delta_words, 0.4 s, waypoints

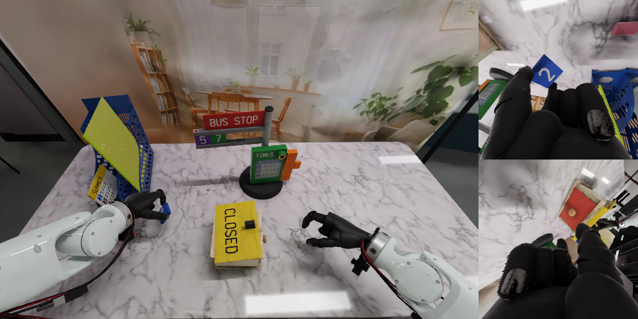R 194 579 250, -97 24 -3, -1 -17 -98, 38, tips 12 -113 201, 16 -163 199, -3 -121 122, 12 -123 89, 27 -118 103. L -256 613 342, 63 76 14, -44 20 88, 47, tips -23 105 221, -25 162 203, -22 118 121, -8 119 114, 8 117 107. Camera 704, 0 73 68, 100 0 0

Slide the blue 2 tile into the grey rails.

R right 0 tipaway 0 open 3t500500500i500500500 L right 7 up 14 away 7 tipnear 1 ccw 13 tipright 12 close 47t500500500i499501500m500500500
